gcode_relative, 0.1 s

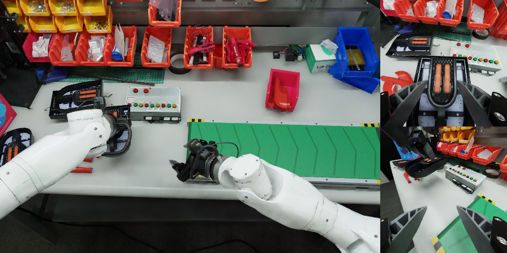R 472 40 99, 56 63 -53, 75 -67 0, 61. L 575 251 130, 63 6 -78, 10 -99 1, 59. Camera -9 -12 965, 56 2 -83, -2 -100 -4

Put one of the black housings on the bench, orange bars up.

T1 G91 G1 X0.0 Y0.0 Z0.0 A0.0 B0.0 C0.0 S60.3
T2 G91 G1 X0.9 Y-12.7 Z-6.8 A0.0 B0.0 C0.0 S17.5
